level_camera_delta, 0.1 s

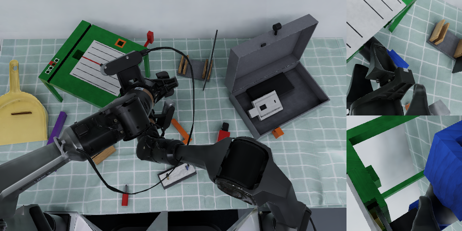R -96 749 363, -30 41 86, -21 85 -48, 52. L -35 586 313, 11 75 65, 91 -34 23, 61. Camera 847, 3 93 37, 100 -3 0

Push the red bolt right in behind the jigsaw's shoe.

R510478479497504514499 L502504511498506504469
